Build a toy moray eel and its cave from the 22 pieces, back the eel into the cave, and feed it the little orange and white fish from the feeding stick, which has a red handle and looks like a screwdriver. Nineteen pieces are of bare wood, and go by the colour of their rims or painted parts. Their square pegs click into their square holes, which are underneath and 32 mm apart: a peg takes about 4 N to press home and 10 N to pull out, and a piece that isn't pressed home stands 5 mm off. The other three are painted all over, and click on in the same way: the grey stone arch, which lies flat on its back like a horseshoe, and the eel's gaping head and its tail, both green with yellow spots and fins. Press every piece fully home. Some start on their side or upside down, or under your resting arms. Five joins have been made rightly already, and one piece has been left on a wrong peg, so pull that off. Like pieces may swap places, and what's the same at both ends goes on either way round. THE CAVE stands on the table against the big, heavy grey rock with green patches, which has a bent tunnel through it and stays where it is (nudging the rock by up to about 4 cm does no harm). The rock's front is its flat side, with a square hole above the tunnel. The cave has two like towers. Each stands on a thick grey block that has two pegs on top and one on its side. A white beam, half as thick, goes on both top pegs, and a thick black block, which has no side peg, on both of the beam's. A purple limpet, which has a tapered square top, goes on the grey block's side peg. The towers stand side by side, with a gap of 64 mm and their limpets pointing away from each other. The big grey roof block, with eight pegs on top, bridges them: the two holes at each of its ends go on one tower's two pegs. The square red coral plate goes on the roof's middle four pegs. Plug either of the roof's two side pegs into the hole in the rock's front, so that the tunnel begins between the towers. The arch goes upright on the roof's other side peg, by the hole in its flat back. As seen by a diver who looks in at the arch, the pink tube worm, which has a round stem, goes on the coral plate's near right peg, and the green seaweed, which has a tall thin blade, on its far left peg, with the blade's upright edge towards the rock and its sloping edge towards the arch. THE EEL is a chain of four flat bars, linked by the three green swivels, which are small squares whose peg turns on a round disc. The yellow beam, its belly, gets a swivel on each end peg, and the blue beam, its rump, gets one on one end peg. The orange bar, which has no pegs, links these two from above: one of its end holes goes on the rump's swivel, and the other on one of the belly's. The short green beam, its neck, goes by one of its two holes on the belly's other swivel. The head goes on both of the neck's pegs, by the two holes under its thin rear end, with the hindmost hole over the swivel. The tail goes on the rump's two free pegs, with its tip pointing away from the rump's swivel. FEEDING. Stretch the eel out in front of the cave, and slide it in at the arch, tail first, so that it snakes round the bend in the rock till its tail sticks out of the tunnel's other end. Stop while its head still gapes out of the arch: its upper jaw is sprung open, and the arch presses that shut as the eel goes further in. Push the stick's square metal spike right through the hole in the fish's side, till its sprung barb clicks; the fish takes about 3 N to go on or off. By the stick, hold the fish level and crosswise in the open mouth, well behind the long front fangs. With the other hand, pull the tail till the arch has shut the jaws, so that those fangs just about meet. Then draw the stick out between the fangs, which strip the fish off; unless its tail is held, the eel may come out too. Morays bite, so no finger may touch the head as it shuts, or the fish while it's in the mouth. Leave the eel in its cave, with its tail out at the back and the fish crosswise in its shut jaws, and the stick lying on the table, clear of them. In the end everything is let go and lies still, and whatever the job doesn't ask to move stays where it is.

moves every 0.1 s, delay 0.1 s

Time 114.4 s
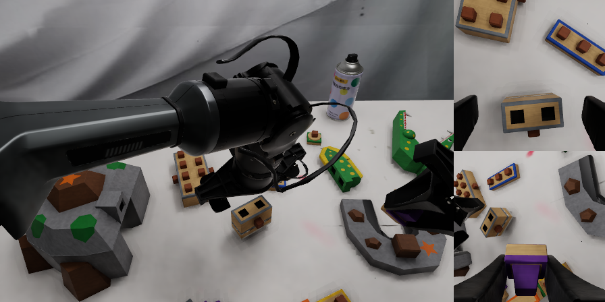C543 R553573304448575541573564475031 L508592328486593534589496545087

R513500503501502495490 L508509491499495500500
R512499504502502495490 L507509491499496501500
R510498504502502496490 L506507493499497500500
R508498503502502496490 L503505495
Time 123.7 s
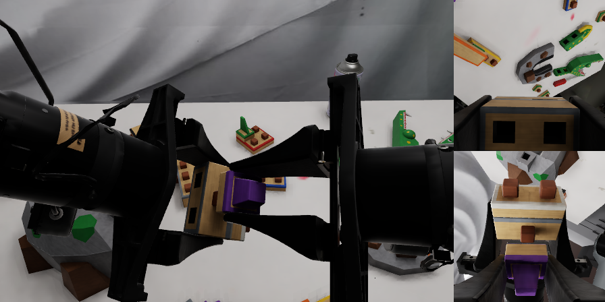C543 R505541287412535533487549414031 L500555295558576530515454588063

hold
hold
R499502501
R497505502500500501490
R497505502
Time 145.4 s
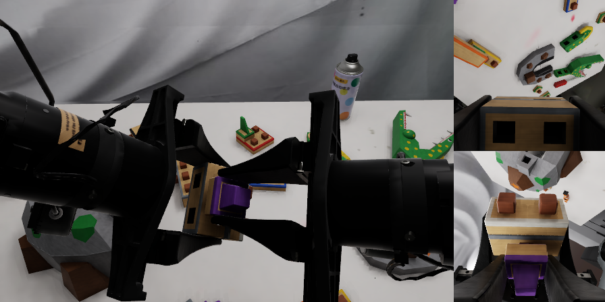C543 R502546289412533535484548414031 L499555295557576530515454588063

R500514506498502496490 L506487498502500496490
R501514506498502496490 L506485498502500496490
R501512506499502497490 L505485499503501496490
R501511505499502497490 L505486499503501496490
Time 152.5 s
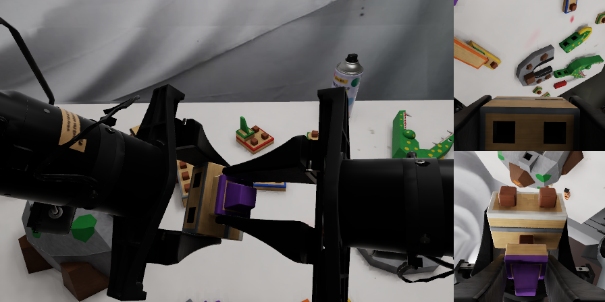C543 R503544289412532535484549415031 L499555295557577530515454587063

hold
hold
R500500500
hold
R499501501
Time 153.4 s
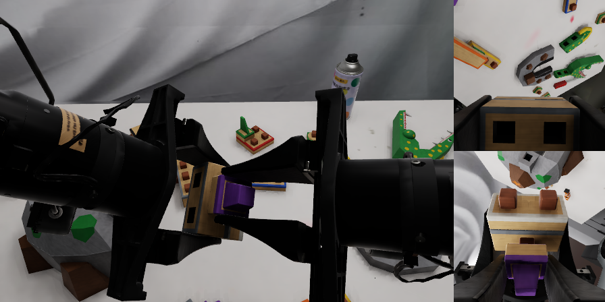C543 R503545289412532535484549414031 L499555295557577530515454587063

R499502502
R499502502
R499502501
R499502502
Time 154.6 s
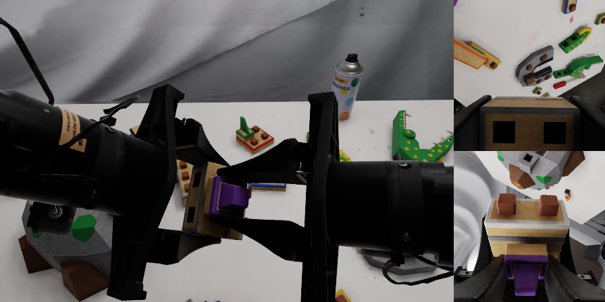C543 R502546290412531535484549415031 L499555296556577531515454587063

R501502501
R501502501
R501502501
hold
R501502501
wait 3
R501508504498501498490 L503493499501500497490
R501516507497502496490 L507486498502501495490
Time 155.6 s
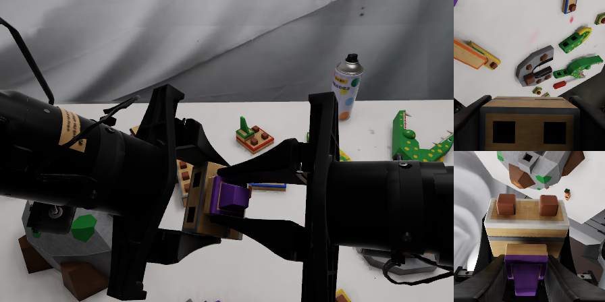C543 R502546290411531534484549414031 L499555296556577531515454587063

R501520508497503495490 L509481497502501493490
R501522509497503494490 L511476496503501492490
R502520508497503494490 L511477497503501492490
R503518507498503495490 L510477498504501493490
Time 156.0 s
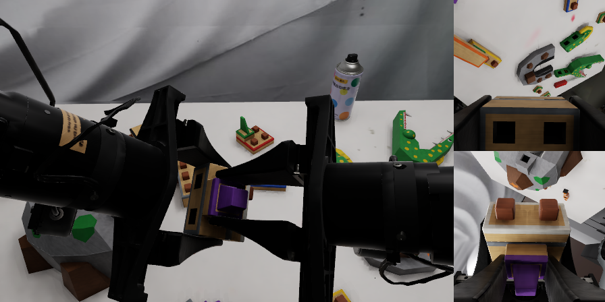C543 R502547290411532534485548414031 L500556295557577530515454588063

R503517507498503495490 L510477498504501493490
R503517507498503495490 L510477498504501493490
R503517507498503495490 L510477498504501493490
R503517507498503495490 L510477498504501493490
R502510505499502497490 L506485500503501495490
R501505503500502498490 L503491501502500497490
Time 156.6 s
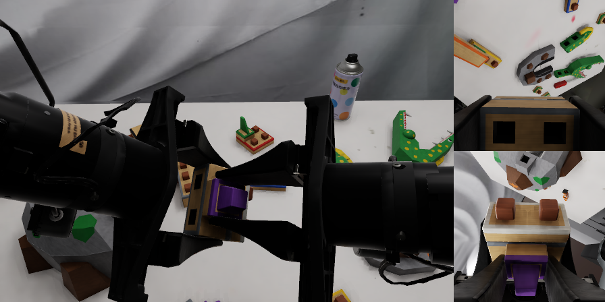C543 R501547290411532533485548414031 L500556295557577530515455588063

R500501501501501499490 L501494502502500499490
R500499501501501500490 L500497503
R500497500501500500490 L499499503501500500490
R499495499502500501490 L498501504501500501490
R499495499 L497504504
R499495498 L496505505500500502490
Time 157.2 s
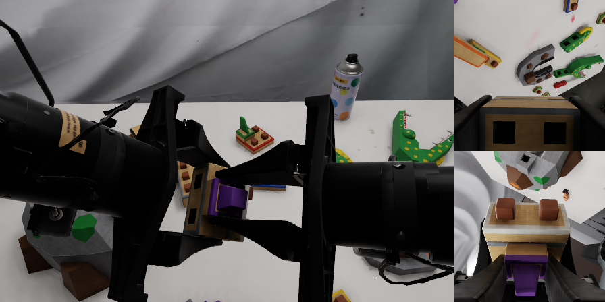C543 R501547290411532534485548414031 L500555295557576530515454588063

R499495497501499501490 L495507505
R500494497 L495508505
R499493496 L494509505
R500494497 L494509505500499503490
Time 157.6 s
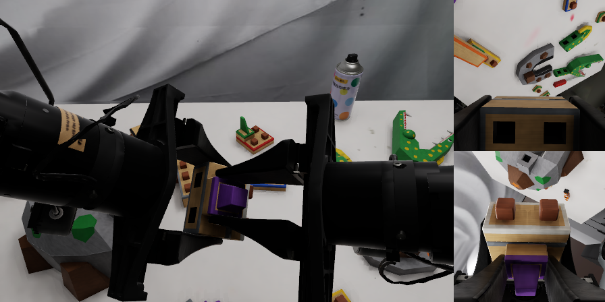C543 R502546290411532534484548414031 L500555295557576530515454588063

R500494498 L494509505500499503490
R499494498 L494509505500499503490
R500494498 L494509505500499503490
R500494498 L494509505500499503490
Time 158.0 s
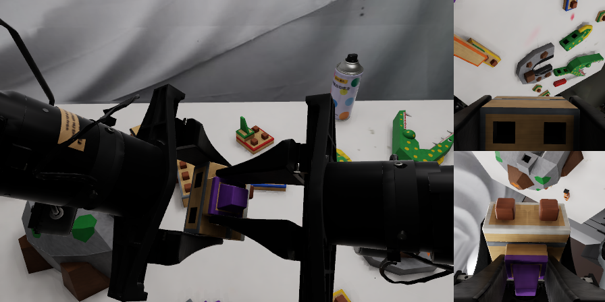C543 R502546290411532534484548414031 L500555295558576530515454588063

R499494498 L494508505500499503490
R499494498 L495508504499499503490
R499495498 L495508503499499503490
R500495498 L495507503
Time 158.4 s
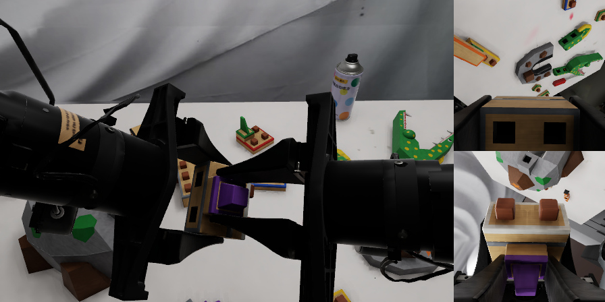C543 R502546290412532534484548414031 L500555295558576530515454587063

R500495499 L496507502
R500496499 L496507502
R500496499 L496507502
R500496499 L496506502
R500496499 L496506502
R500497499 L496506502
R500496498 L496506502
R499496498 L496506502
R499497498 L496506502
R500496499 L496506501
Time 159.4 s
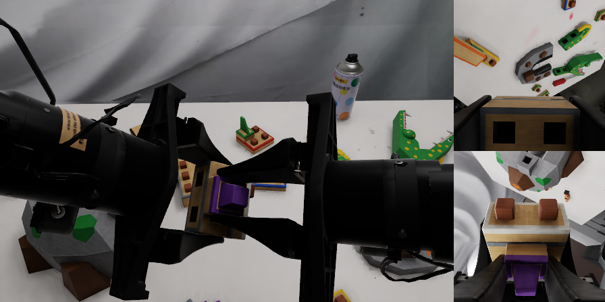C543 R502546290412532534484548414031 L500555295558576530515453587063

R500496499 L496505501
R500496498 L496505501
R499496498 L496505501
R499497498 L496505501
R499499500 L498503500
R499502501500500500490 L499500499499500501490
R498504502 L500499498
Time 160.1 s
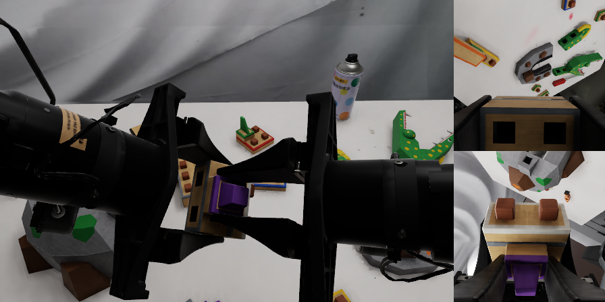C543 R502546290412532535484549414031 L500555296558576531515453587063

R498504501 L500500497499500501514
R499504501 L500500497499500501513
R499504500 L500501497499500500509
R499505500 L504500493
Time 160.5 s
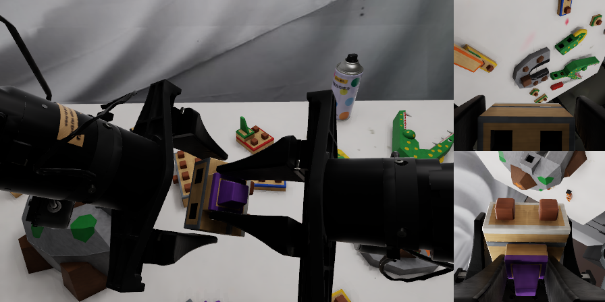C543 R502546291412531535484549415031 L498555297556576533515452586075

R498505499 L506499492
R498505499 L507498491498502498500
R499505500 L506497493
R499505500 L505497494
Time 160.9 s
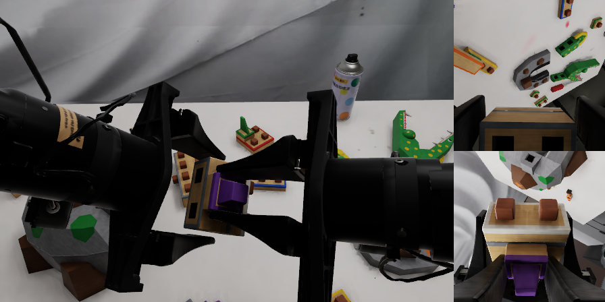C543 R502546291412531535484549415031 L498556297556577532515453587075

R499504500 L504498495
R499504500 L502498497
R499503500 L501498499
hold
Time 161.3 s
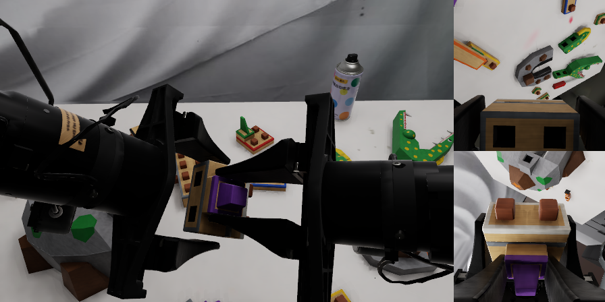C543 R501547291412532534484549414031 L499556296557576531515454587075

hold
hold
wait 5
L495495498
L491489496
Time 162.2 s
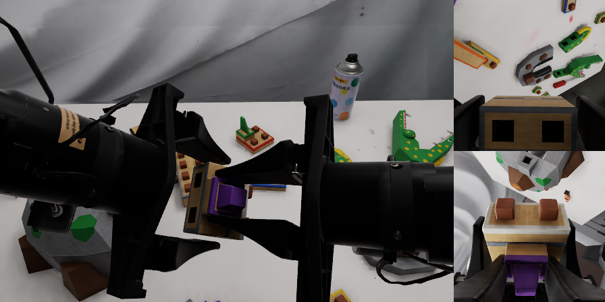C543 R501547291412532534484549414031 L499555296557576530516454587075

R505503508502504497490 L485482493
R510506516503507495490 L481478492
R514509522505510493490 L483481493
R515510524505512492490 L487486494
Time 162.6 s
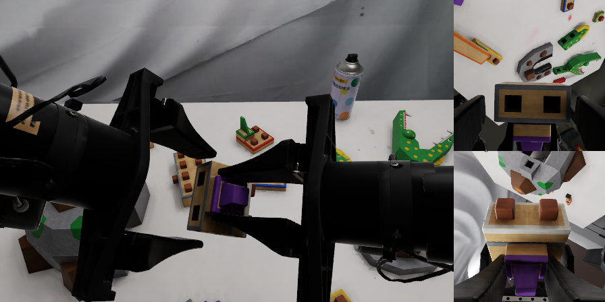C543 R502548292413534537483550415031 L495550293557576530516454587075

R517510527506513492490 L492493498
R517511526506512492490 L495497500
R521512529508513490490 L497499501
R525513532510514487490 L498499502
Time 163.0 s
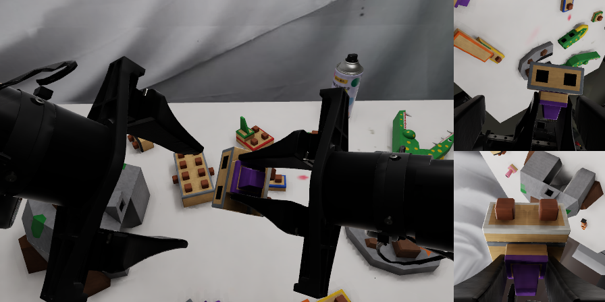C543 R507551300422538549477557421031 L493547292557576530516454587075

R529513534511515485490 L498499502
R531513534512515484490 L498499502
R533512533512514483490 L498499501
R534511532512514482490
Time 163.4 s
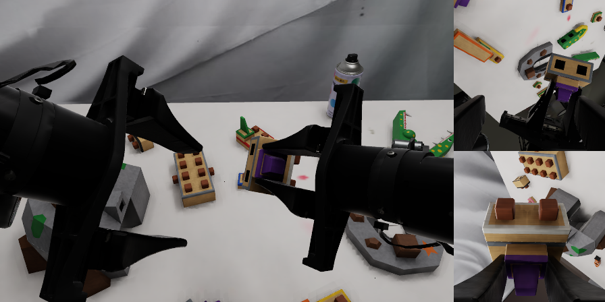C543 R515556310437542565476570432031 L493547292557576530516454587075

R534510529512512479490
R535510527511512478490
R534509525511510478490
R533507524512509478490
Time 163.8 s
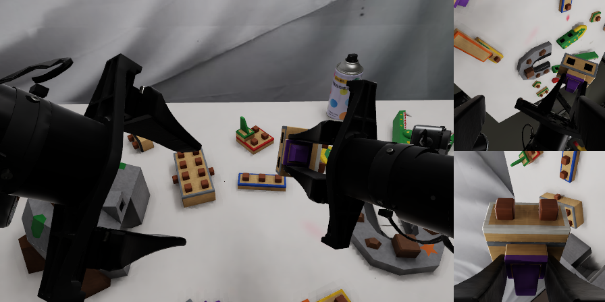C543 R525560318455546577486581443031 L493547292557576530515454587075

R528505522513506477490
R524504521513503477490
R515505517512498477490
R508507514511494477490
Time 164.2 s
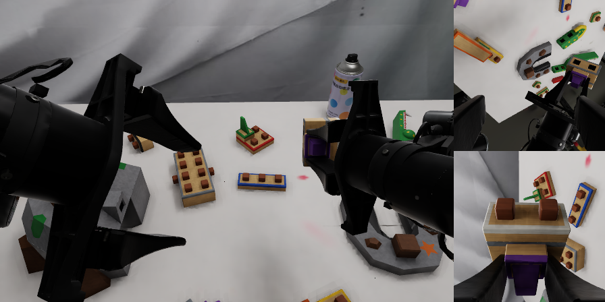C543 R531563324468545583504588454031 L493547292557576530515454587075

R502509511510491477490
R500509510509489477490
R499510509509488478490
R497510508509488478490
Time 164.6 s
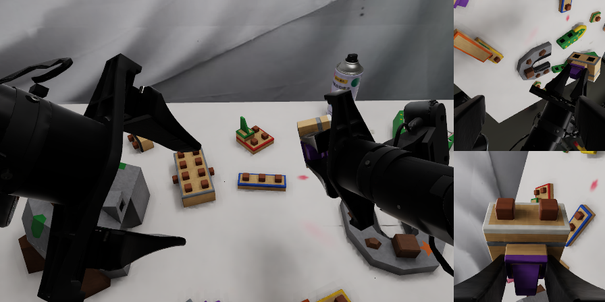C543 R530567326468546583527588461031 L493547292557576530515454587075

R495512507508487479490
R494512507508487479490
R494512507508486480490
R493512506508485480490
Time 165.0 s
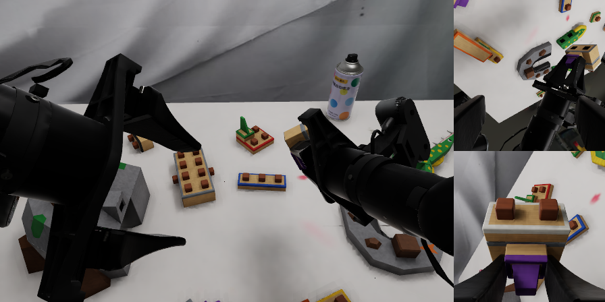C543 R527573328465549580554580475031 L493547292557576530515454587075

R493512505508485481490
R492513504507485481490
R492514504507485482490
R491515504507484482490
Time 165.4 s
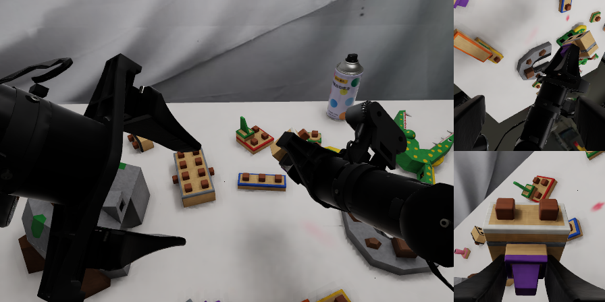C543 R524578328462551577570570488031 L493547292557576530515454587075

R490514503508483482490
R490513503508483483490
R489508506511483484490
R488503510513483486490
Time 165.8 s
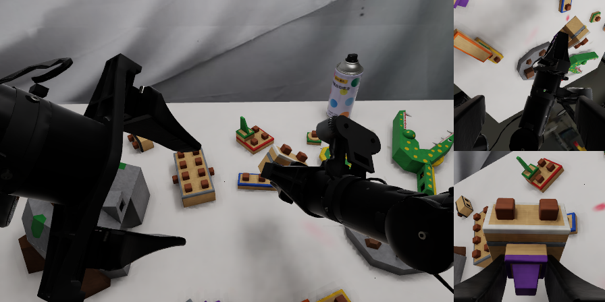C543 R521587327458557571585552508031 L493547292557576530515454587075

R485497512516482488490
R482493513517482490490
R479492511517481491490
R477493509517480492490
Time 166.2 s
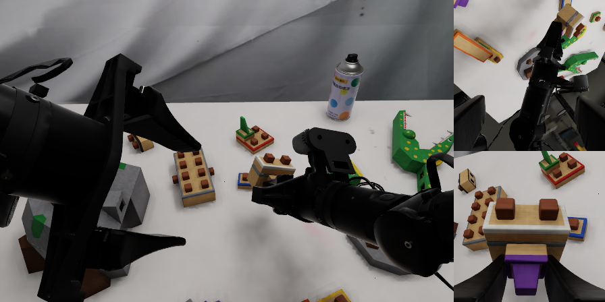C543 R518591328453556569588539528031 L493547292557576530515454587075

R476495506516479493490
R476495504516479494490
R475496501515478495490
R474497499514478495490
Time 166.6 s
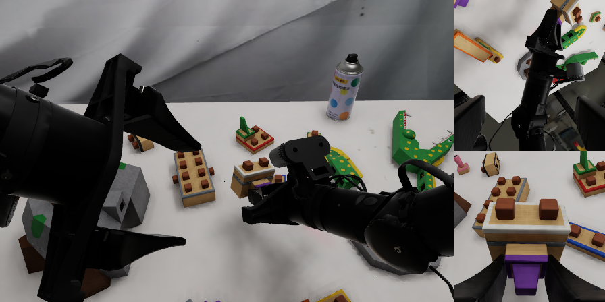C543 R511594328442553562581524554031 L493547292557576530515454587075

R474498496513477496490
R474499494513477497490
R475500491512476498490
R475500488512476498490
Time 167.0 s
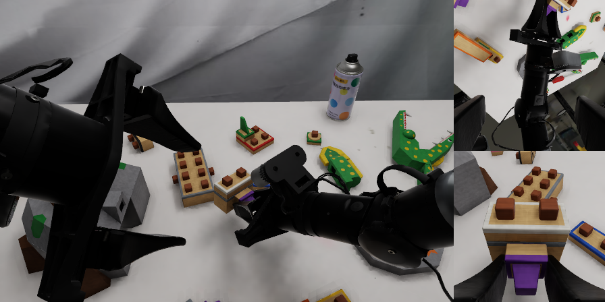C543 R505598325432552552566513574031 L493547292557576530515454587075

R476501486511476499490
R478501485510476500490
R484497489507483501490
R487497491506486502490
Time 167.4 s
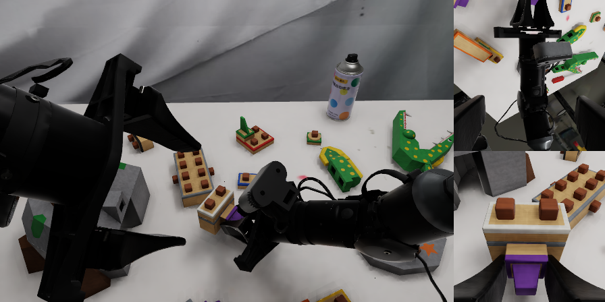C543 R500602320424552539548505587031 L493547292557576530515454587075

R489497493505488503490
R489498494505489503490
R490497494505490503490
R491495496504492503490
